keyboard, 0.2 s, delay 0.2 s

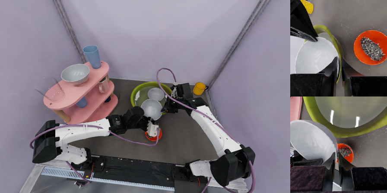R 125 618 381, -45 76 48, 87 48 5, 6. L 55 638 317, 82 51 27, -16 65 -74, 6. Camera 827, 2 79 62, 100 -2 0

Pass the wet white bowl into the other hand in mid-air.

R> d1 r2 s1 z22 L> r1 x6
